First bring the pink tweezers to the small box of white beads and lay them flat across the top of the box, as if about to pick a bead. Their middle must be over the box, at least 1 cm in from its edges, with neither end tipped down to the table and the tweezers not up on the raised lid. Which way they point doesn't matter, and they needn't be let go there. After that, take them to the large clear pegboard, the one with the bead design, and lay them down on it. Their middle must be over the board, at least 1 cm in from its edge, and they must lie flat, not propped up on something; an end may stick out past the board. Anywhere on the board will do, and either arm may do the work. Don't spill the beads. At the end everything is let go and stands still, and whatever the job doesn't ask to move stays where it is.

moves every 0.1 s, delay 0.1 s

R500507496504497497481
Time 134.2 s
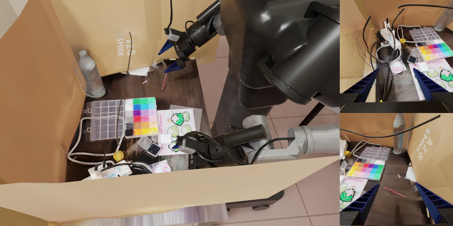C556 R489677434421558483475496597104e604614459 L499681324420560507508499600103e617616318

R499513492508494495481
R497517487510492493463
R497520486511491492472
R497512489507494495484
R498510491506494496472
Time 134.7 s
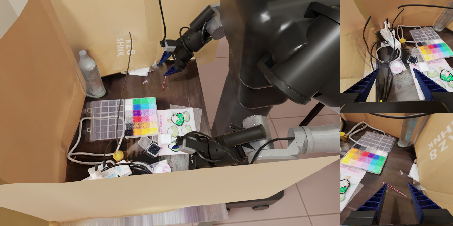C556 R489685429430570484463484591059e598622459 L499681324420560507508499600103e617616318

R499513492507493495473e482513507
R498512491506494495484e480513508
R499509493504495497500
R499507494503496497500
R500507496504496497500
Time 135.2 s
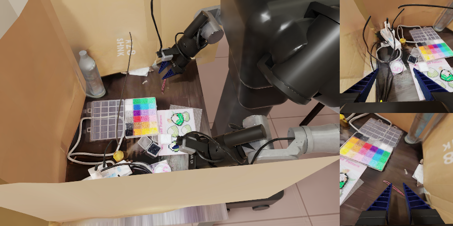C556 R489691426437576485453479586032e591627460 L499681324420560507508499600103e617616318

R498505495503497498500
R499505496502497498500
R499505496502497498500
R500505497503497498500
R500505497503497498500
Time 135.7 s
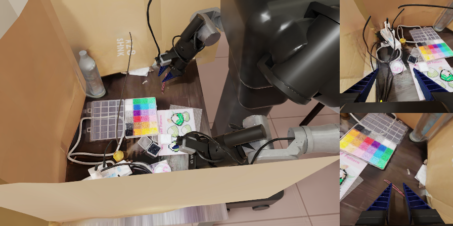C556 R488693425441579485448476582032e587629461 L499681324420560507508499600103e617616318

R500503497e493502505
R500501498e496500505
hold
hold
hold
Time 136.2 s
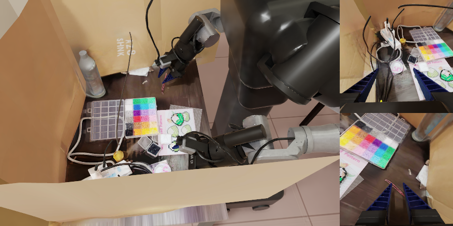C556 R488694424442580485446476581032e585631461 L499681324420560507508499600103e617616318

R499501502e499501500
R498503505503498498500e495504499
R497506510507495496500e490507497
R496508513509493494500e485510494
R496509515510490492500e481512493
R496508514510488490500e477513492
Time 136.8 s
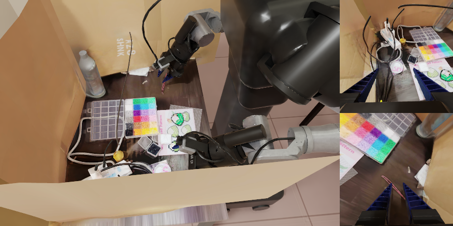C556 R488697429451587490435472570032e579634460 L499681324420560507508499600103e617616318

R498507513509487488500e475514491
R500504509507485488500e474513490
R501502505505483488500e474511490
R503499501503483488500e474510490
R504497499501483488500e475508490
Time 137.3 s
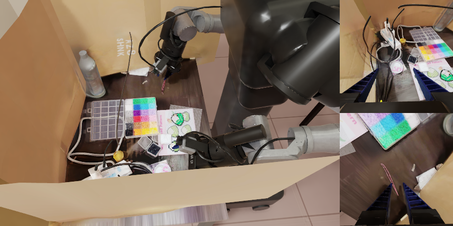C556 R489700433475596490412482544032e567640455 L499681324420560507508499600103e617616318

R505495496499484490500e477507490
R504494495498486492500e482505491
R504495495498489494500e486503493
R502497496499494497500e491502496
R500499498e496501498
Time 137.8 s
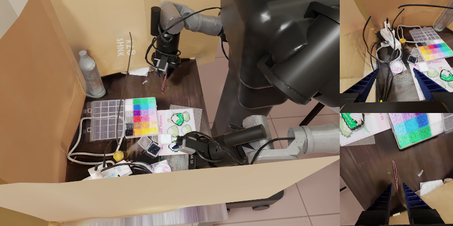C556 R492698431491598485403495522032e559642452 L499681324420560507508499600103e617616318

hold
hold
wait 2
R500509499500500498500e497501499
R499525498500500495500e492501498
R499530498500499495500e491501499
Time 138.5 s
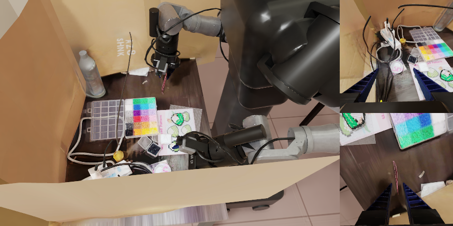C556 R491702431494599485403498522032e558642451 L499681324420560507508499600103e617616318

R501517499500499497500e496500499
R501505499
hold
hold
hold
R500500500500500500467
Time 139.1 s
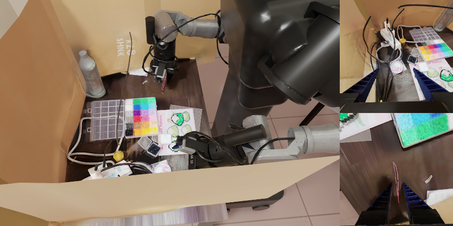C556 R492706430497599485402500521032e556642451 L499681324420560507508499600103e617616318

R500500500500500500467
R500500500500500500481
R500500500500500500493
R500500500500500500494
R500500500500500500494
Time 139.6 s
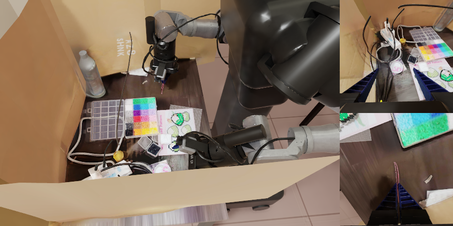C556 R492706430497599485402500521006e556642451 L499681324420560507508499600103e617616318

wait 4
R499489500500500502495e503500500
R499470500500500506495e508499501
R499465500499501507495e510499502
R499480501499501504495e506499502
R500495501
hold
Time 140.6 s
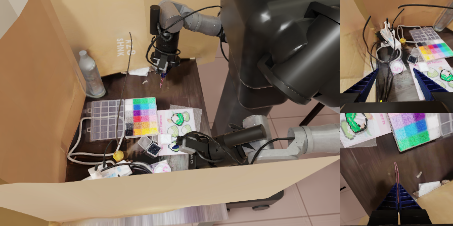C556 R491696430490598484403494522006e557642451 L499681324420560507508499600103e617616318

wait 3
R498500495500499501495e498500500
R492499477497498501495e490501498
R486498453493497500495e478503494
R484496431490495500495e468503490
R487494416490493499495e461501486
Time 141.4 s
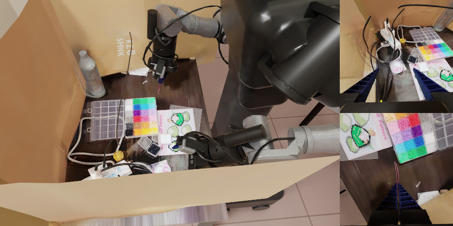C556 R487695414490596475402495520006e550642449 L499681324420560507508499600103e617616318

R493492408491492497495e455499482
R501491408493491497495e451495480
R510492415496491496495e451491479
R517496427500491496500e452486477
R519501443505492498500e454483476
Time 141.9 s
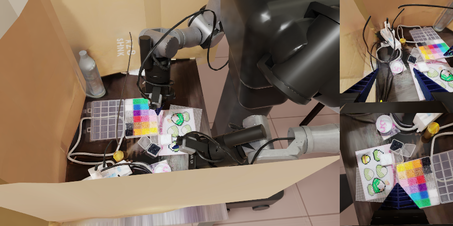C556 R489692370501594465400504508000e529640441 L499681324420560507508499600103e617616318

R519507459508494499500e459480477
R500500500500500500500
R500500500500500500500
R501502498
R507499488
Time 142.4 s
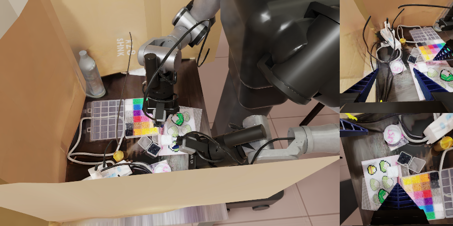C556 R493693360503595469400505504000e518635438 L499681324420560507508499600103e617616318

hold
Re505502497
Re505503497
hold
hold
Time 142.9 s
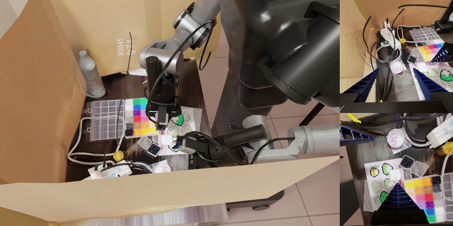C556 R493693361503595469400505504000e519636435 L499681324420560507508499600103e617616318

hold
R500500500500500500520
R500500500500500500520
R500500500500500500515
hold
hold
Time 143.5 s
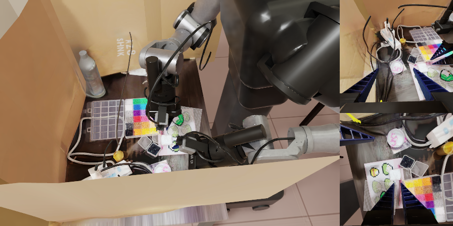C556 R493693361503595469400505504019e520636436 L499681324420560507508499600103e617616318

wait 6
R500501503e505503502
R499505512499501502500e518509506
R499508523499503504500e533515512
R500510534501505505500e542516514
R501510537502505504500e541513512
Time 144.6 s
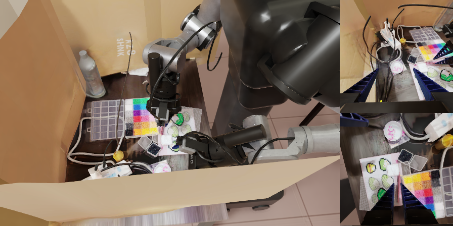C556 R492696370496595470400499507019e528640438 L499681324420560507508499600103e617616318

R502507527501504502500e529508508
R502503511e513503504
hold
hold
hold
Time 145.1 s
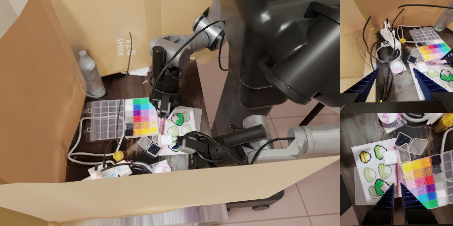C556 R493698376494595471401497511019e539643441 L499681324420560507508499600103e617616318

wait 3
R499506501501501503500e506501501
R498517502502503510500e521503502
R501523501502503514500e534504504
R506518499502501511500e529503503
R506508499501500504500e514501501
R503502499
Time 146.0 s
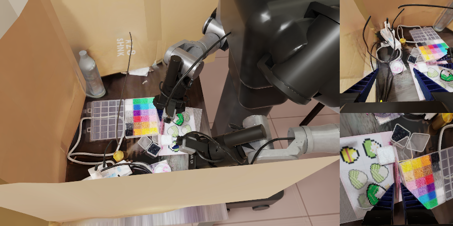C556 R492705377476594475403479514019e548644442 L499681324420560507508499600103e617616318

hold
hold
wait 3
R500500500500500500480
R500500500500500500480
R500500500500500500492
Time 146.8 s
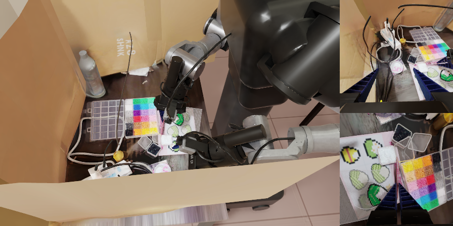C556 R492705377477594474403480514005e548644442 L499681324420560507508499600103e617616318

R500500500500500500495
R500500500500500500495
R500500500500500500495
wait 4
R501497498501499497495e489499498
R502490494504496490495e465496492
R501480493507494487495e447492486
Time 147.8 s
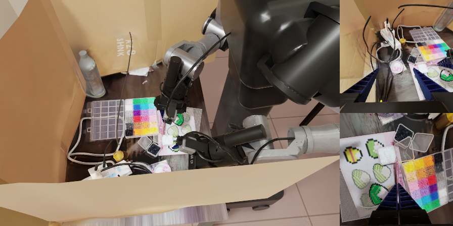C556 R494704376485596476401487511005e544643441 L499681324420560507508499600103e617616318

R497478496507494491495e454490487
R496488499504497497495e478494494
R498497500
hold
hold
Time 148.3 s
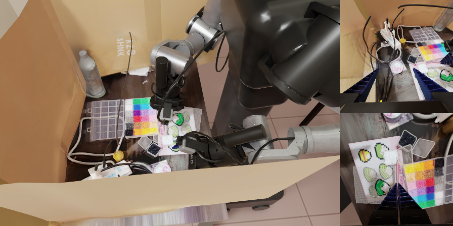C556 R494698375494598482400495506005e529640436 L499681324420560507508499600103e617616318

hold
R500500493499498499495e493498499
R502499477498495498495e479492494
R504498465499493498495e463485488
R504499466502492498496e456478484
R501501477504494498496e460477484
R498501489503497499496e474483489
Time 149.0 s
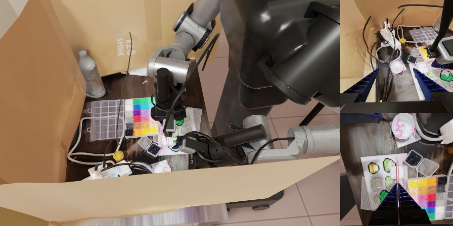C556 R496698361501598481400500496004e517635432 L499681324420560507508499600103e617616318

R497501497e489492496
R498501500
hold
hold
hold
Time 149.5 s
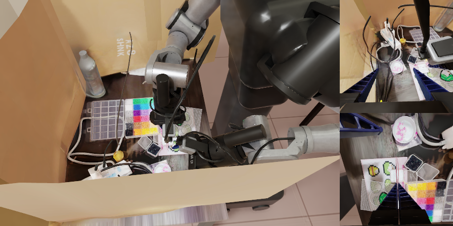C556 R496698360501598482400500495004e512631430 L499681324420560507508499600103e617616318

R500505500e500500500
R502516499e501501500
R503519500e501501500
R501511502e501500500
R500503502
R499501502
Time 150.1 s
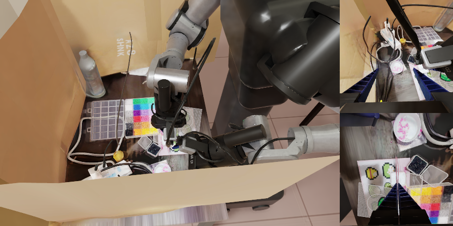C556 R497703359501598482400500495004e512631430 L499681324420560507508499600103e617616318

R499501502
R499501502
R499501502
R499501502
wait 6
R500492502
R500483504
R500482505
R500487505e482487512
R500492506e480485512
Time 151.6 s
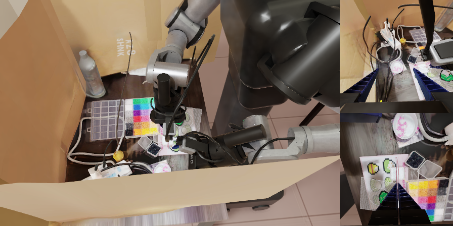C556 R497699363502599483400501497004e510630433 L499681324420560507508499600103e617616318

R498493505
R501494503
R502495502
R502495501e490491505
R501495501e488489505
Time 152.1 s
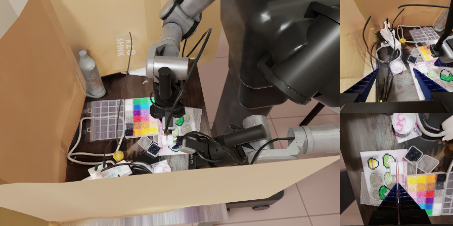C556 R496697366502599483400501496004e506627437 L499681324420560507508499600103e617616318

R499495502
R502496501
R502497499
R503498498e496496499
R502498497e496496499
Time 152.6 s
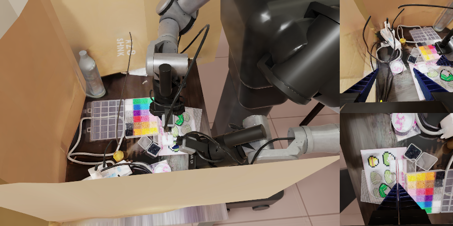C556 R496696368501599483400500496004e503624439 L499681324420560507508499600103e617616318

R501498497
R502498497
R502498497
R502499497
R502499497
R502498497
R502498497
R502498497
R502498497
R502498497
R502499497
R502499498
R501499498
R501500499
R503501499e503503500
R510504500499498500496e511511501
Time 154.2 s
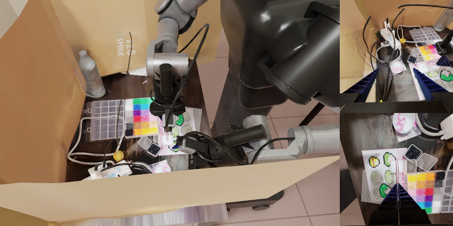C556 R496696367501598483400500495004e505625440 L499681324420560507508499600103e617616318

R518507500498495500496e523520504
R526509501497494500496e534527506
R530509503497496499496e544530507
R531507507497498499496e552530507
R528506511e556526506
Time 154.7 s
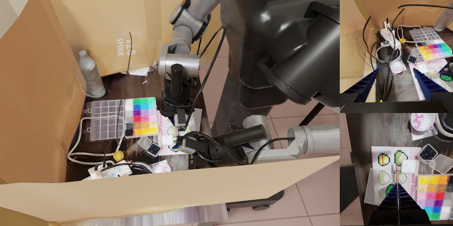C556 R507700369501598479401498487004e521635442 L499681324420560507508499600103e617616318

R527505516500501499496e557521504
R524503520501503499496e555515502
R521502520502504498496e549510501
R516502518502504498496e537505499
R510501511501503499496e523502499
